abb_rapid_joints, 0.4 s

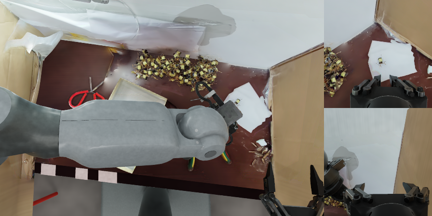R joints 36 -73 -145 131 12 32 15, 233 -294 241, 98 -8 -18, -8 -100 -1, 89. L joints -1 -85 78 -85 -97 28 -35, 366 -230 48, 25 -48 -84, -81 -58 10, 22. Camera 300 -12 717, 12 -2 -99, -1 -100 2
T_ROB_R: MoveAbsJ [36.3,-72.7,-145.2,130.9,12.3,32.0,15.0], vmax, fine, tool0;
T_ROB_R: g_MoveTo 89.4;
T_ROB_L: MoveAbsJ [-1.2,-84.8,78.4,-84.9,-97.1,28.0,-35.3], vmax, fine, tool0;
T_ROB_L: g_MoveTo 22.2;

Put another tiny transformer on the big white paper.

T_ROB_L: MoveAbsJ [-11.1,-82.9,88.4,-92.4,-88.6,32.9,-21.2], vmax, fine, tool0;
T_ROB_L: g_MoveTo 23.4;
